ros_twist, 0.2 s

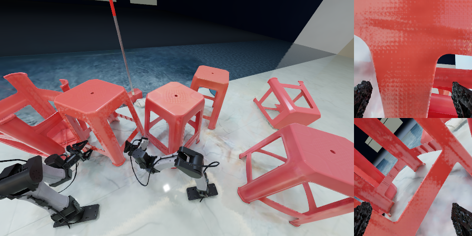R 317 68 186, 89 44 -15, 22 -68 -70, 93. L 371 380 120, 87 -49 -10, 10 -3 99, 93. Camera -135 -100 879, 68 -17 -72, -17 -98 8

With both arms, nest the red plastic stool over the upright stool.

right_twist: {linear: {x: 0.022, y: 0.078, z: -0.119}, angular: {x: 1.11, y: 0.61, z: 0.19}}
right_gripper: {position: 0.094}
left_twist: {linear: {x: 0.000, y: 0.000, z: 0.000}, angular: {x: 0.00, y: 0.00, z: 0.00}}
left_gripper: {position: 0.094}
